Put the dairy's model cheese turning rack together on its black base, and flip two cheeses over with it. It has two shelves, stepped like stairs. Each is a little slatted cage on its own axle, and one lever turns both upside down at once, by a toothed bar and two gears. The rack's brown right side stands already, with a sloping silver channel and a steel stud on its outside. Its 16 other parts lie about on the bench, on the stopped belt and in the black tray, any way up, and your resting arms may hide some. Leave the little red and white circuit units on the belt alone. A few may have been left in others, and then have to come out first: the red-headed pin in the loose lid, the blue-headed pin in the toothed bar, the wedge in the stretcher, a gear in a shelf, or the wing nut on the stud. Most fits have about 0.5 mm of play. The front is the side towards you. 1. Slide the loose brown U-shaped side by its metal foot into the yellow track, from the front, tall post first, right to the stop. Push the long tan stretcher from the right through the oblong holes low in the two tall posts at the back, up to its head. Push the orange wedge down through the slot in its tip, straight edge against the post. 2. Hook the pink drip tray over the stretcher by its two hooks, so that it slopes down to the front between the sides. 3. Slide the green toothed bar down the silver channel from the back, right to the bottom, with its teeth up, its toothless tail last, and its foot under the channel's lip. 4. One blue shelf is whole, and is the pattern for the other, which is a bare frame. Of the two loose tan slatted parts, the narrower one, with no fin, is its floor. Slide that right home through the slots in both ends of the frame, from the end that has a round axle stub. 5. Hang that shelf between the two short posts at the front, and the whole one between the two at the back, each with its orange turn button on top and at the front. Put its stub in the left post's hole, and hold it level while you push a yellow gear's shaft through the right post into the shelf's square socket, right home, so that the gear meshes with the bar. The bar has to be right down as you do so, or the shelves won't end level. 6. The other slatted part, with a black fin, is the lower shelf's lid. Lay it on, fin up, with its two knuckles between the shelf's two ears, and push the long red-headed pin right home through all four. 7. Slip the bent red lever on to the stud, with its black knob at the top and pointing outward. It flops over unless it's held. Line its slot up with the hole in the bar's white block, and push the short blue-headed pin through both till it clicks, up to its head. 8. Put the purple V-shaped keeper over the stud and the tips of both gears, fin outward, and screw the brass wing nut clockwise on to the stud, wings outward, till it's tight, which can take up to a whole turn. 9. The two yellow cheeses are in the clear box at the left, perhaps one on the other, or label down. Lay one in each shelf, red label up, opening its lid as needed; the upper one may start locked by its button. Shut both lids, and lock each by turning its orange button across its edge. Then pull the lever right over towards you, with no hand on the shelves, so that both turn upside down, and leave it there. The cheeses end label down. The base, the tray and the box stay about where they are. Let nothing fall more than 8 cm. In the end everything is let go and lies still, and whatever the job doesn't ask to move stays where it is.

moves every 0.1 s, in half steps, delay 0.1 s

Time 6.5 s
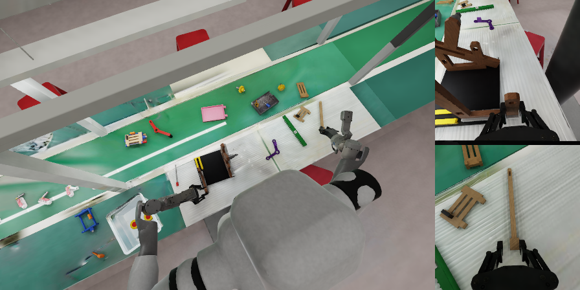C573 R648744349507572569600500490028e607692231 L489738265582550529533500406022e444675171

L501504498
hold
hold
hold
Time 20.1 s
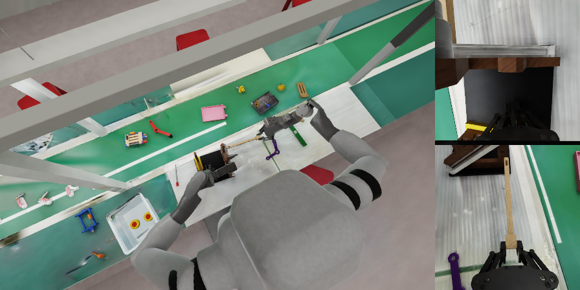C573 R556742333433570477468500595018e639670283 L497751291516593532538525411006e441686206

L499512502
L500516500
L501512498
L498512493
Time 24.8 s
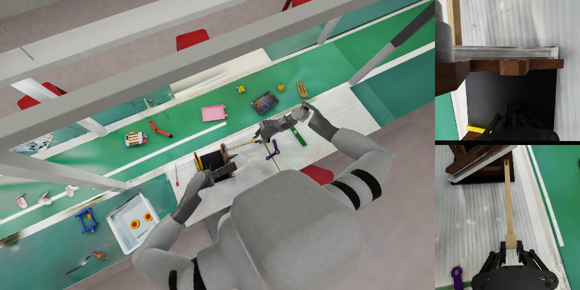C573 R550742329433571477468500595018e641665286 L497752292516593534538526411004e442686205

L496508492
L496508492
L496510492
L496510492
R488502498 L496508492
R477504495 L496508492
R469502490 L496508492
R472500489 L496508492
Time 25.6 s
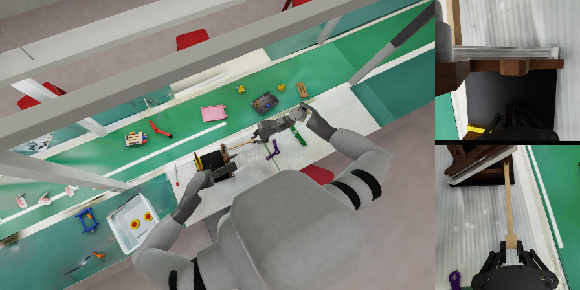C573 R547743328433571477468499595018e640666287 L497752292516593534538526411004e442686205

R472500489 L496510492
R471500491 L496510492
R469500490 L496508492
R470500488 L496508492
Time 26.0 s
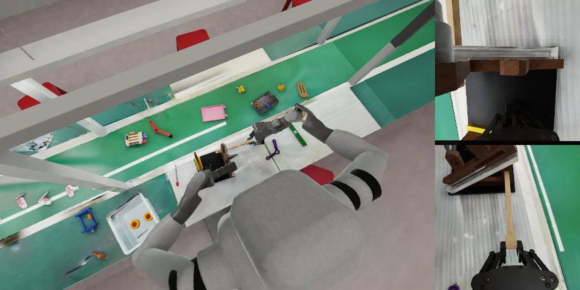C573 R542743326433571477468499595018e638668287 L497752292516593534538526411004e442686205

R470500488 L496510492
R472500489 L496510492
R469500490 L496510492
R469500490 L496510492
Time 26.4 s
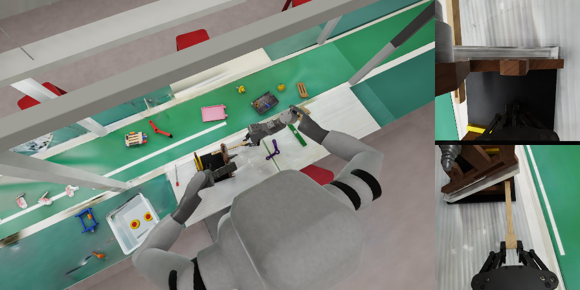C573 R536743324433571477468499595018e636670287 L497752292516593534538526411004e442686205

R470500488 L496510492
R472500489 L496510492
R472500489 L496510492
R469500490 L496510492
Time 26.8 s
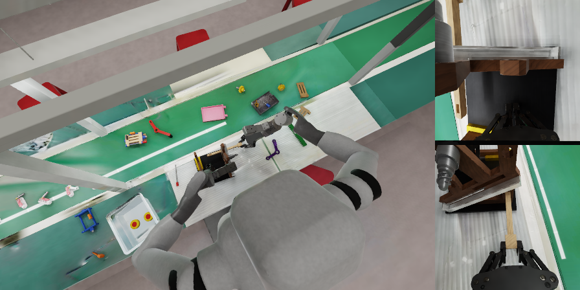C573 R530743322433571477468499595018e633672288 L497752292516593534538526411004e442686205

R469500490 L496510492
R469500490 L496510492
R472500489 L496510492
R472498489 L496510492
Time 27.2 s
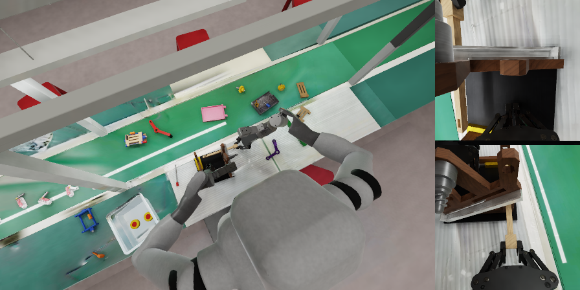C573 R525743320433571477468499595018e630675288 L497752292516593534538526411004e442686205

R481500494 L496510492
R492500498 L496510492
L496510492
L496510492
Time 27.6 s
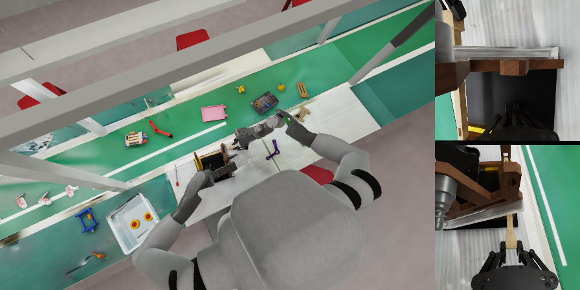C573 R522742319433570477467499595018e629676288 L497752292516593534538526411004e442686205

L496510492
L496510492
L496510492
L496510492
R496502499 L496510492
R492502498499502502500 L496510492
R492502498 L496510492
R492502498 L496510492
R490500497 L496510492
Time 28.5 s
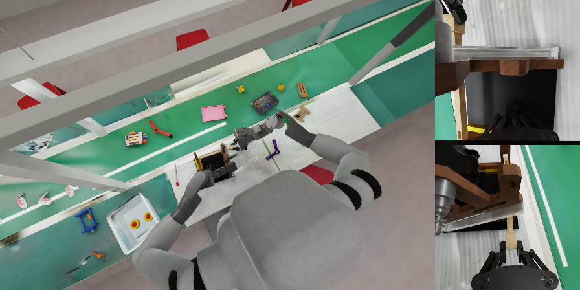C573 R521743319432570477468500595018e628677288 L497752292516593534538526411004e442686205

R492500498 L496510492
R492500500 L496510492
R490500499 L496510492
R492500500 L496510492
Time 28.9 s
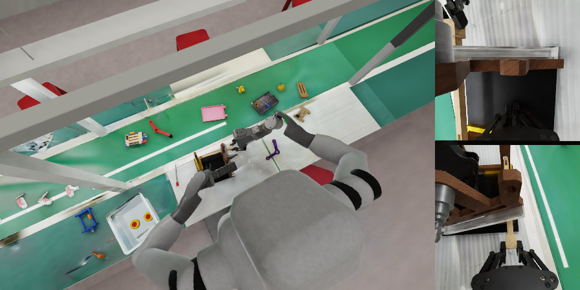C573 R519743318432570477468500595018e628677288 L497752292516593534538526411004e442686205

R492500498 L496510492
R490500497 L496510492
R492500500 L496508492
R490500497 L496508492
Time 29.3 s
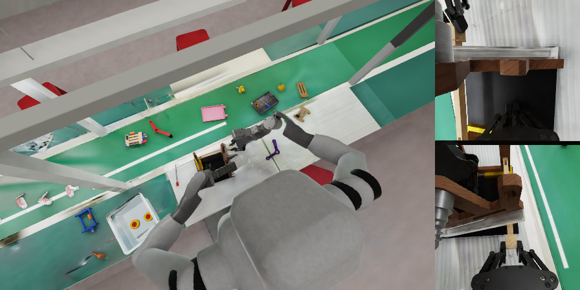C573 R518743318432570478468500595018e627678288 L497752292516593534538526411004e442686205

R489500496 L496508492
R492500498 L496508492
R490500497 L496508492
R487500496 L496510492
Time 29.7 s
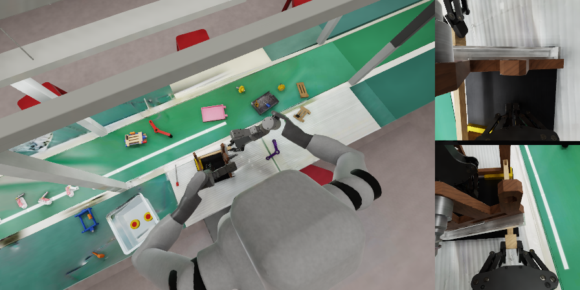C573 R517743317432570478468500595018e626678288 L497752292516593534538526411004e442686205

R489500496 L496510492
R490500497 L496510492
R490500497 L496510492
R492500498 L496510492
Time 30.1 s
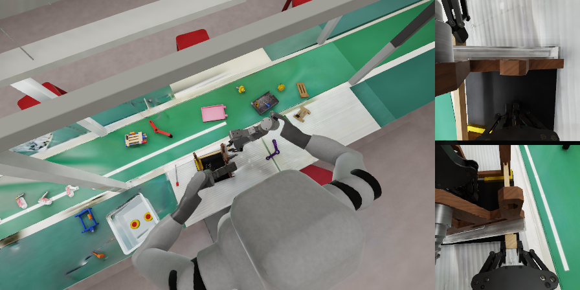C573 R515743317432570478468500595018e625679288 L497752292516593534538526411004e442686205

R490500497 L496510492
R489500496 L496510492
R492500498 L496510492
R492500498 L496512492
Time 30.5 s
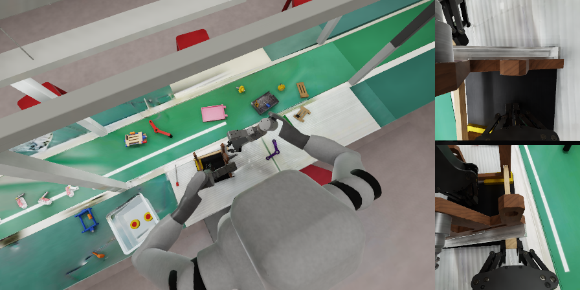C573 R513743316432570478468500595018e624680288 L497752292516593534538526411004e442686205

R490500497 L496512492
R490500497 L496512492
R496500499 L496510492
L496510492
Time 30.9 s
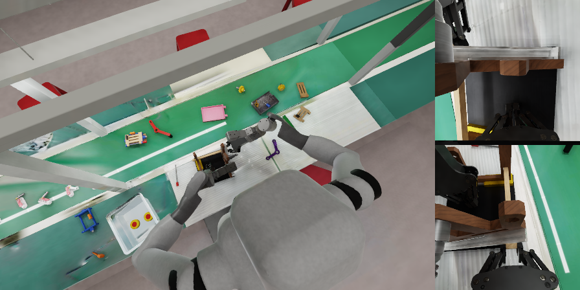C573 R512743316432570478469500595018e623680288 L497752292516593534537526411004e442686205

L496510492
L496510492
L496510492
L496510492
L496510492
L496510492
R498500499500500500514 L496510492
R498500499500500500508 L496510492
L496510492
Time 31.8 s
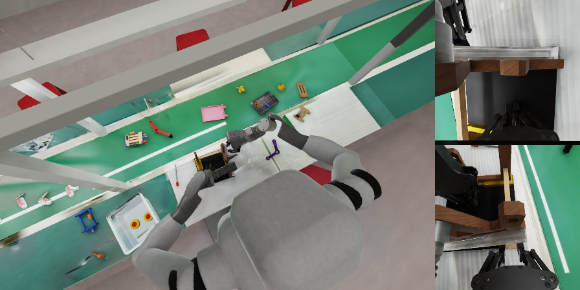C573 R512743316432570478469500595024e623680288 L497752292516593534537526411004e442686205

L496510492
L496510492
L496510492
R513488504 L494488486
R527476508 L491468481
R534470525501500498486 L504458489510498495519
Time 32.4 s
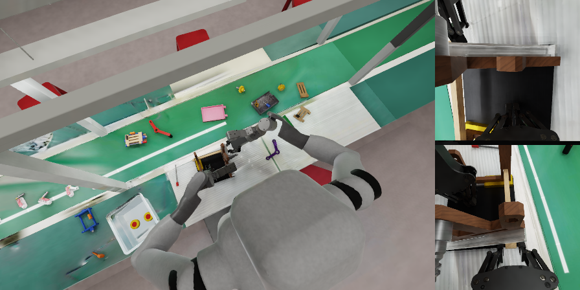C573 R513741316432570478468499595026e624679289 L496751290516593532538525411005e442686204

R533472535500500494486 L518460497522496490518
R509484570502504488491 L531480487531488480512
R490498598505506483500 L540494485543480471500e565506355
R470506608506508481500 L529504461539470468500e574486339
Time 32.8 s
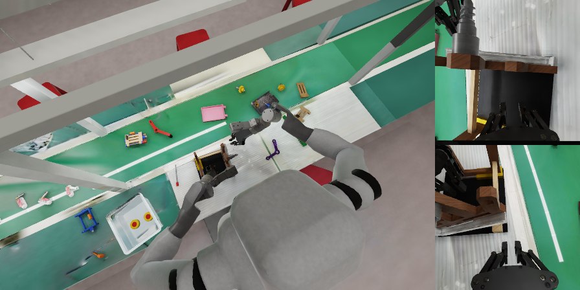C573 R517738327437575479470501595013e623676294 L500743292522582553546539420023e444684190

R461510609505510478500 L516506442534462467500
R456512608505510478500 L488502431526456470500
R454512605507510479500 L466502422520452471500
R462510589506510481500 L435490421518448476500
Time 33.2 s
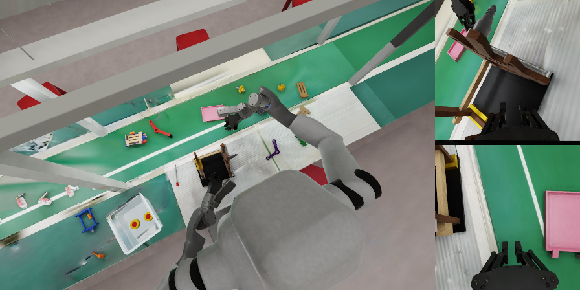C573 R510741348449585486477502597013e605675306 L501741283518559579575544450023e457677162

R466506573505510485500 L413486418516446482500
R477504554504508489500 L398476424517448486500
R484504537502504492500e459472523 L393474428514450488500e536432446
R494502519e482478517 L389472432513452492500e538438453
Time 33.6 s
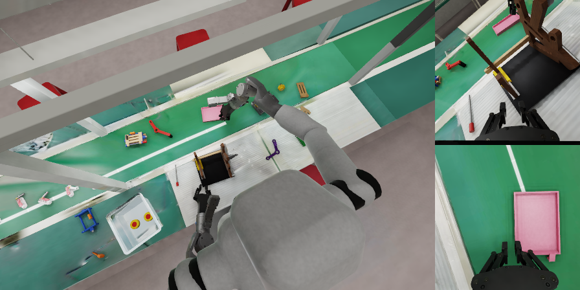C573 R504743362457590492483501599013e591671313 L482736269492545589593537490023e463663147

R501500509 L388470431514452494500
L391466434514454496500
L391466434513456498500
L390462436515458498500
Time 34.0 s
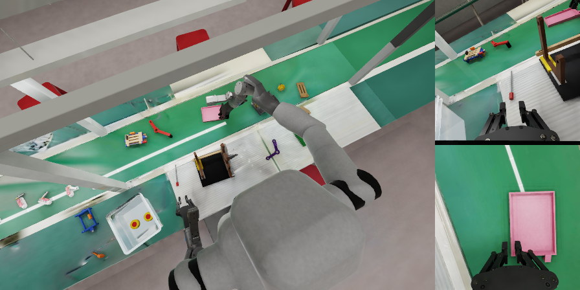C573 R504743363458590493483500599013e589668314 L458729255463535586591531526023e469652140

L390462436515458498500
L393464435515458498500e540472485
L393464433515460498500e544478487
Re504488508 L392466430516460497500
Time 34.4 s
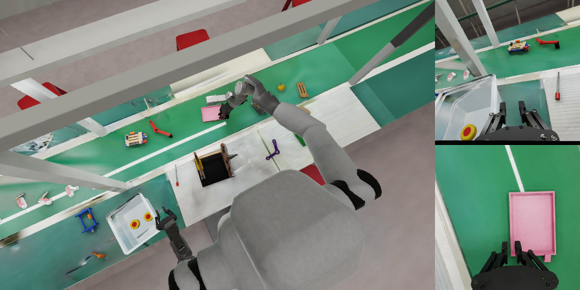C573 R504743363458590493483500599013e589668315 L435721242438527574579525557023e474646137

Re503486509 L392470430516460495500
R503500503 L395478427514464494500
L396484423513466492500e529490494
L397492420512470489500e533494496
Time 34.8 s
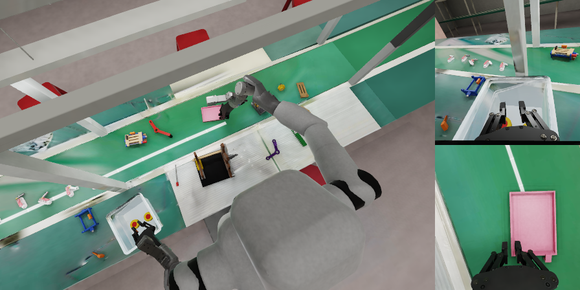C573 R504743363458590492483500599013e589667316 L413716226421524556560512579023e478642136

L397494415514470488500
L402502412512476487500
L406510414511480487500e519506500
L412532414506482487500e530532503
